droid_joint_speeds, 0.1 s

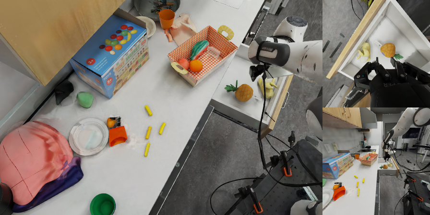R joints 9 35 -42 -113 34 135 -23, 521 -307 -16, -1 1 -100, 50 87 1, 50. Camera 348 439 906, 34 -29 -89, -65 -76 0

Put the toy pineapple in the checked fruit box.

[-0.15, -0.09, 0.20, -0.09, -0.01, 0.14, -0.72, 0.00]
